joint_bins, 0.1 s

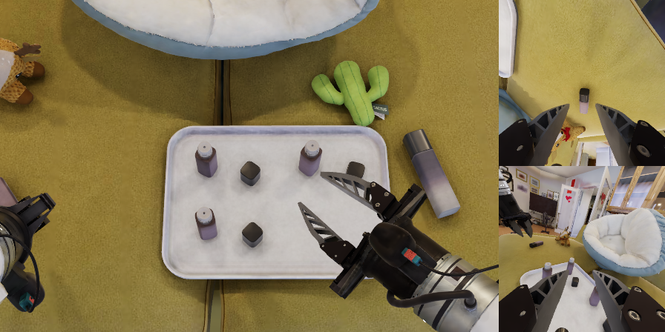R joints -114 -50 92 -96 19 -20 35, 438 -181 137, 72 67 -16, 69 -67 27, 42. L joints 24 -34 8 -117 47 20 -66, 442 193 83, 48 10 -87, -54 82 -21, 43. Camera 117 -82 895, 44 -2 -90, -5 -100 0

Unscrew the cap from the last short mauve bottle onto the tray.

128 128 128 128 128 128 128 127 127 120 129 136 127 125 121 127
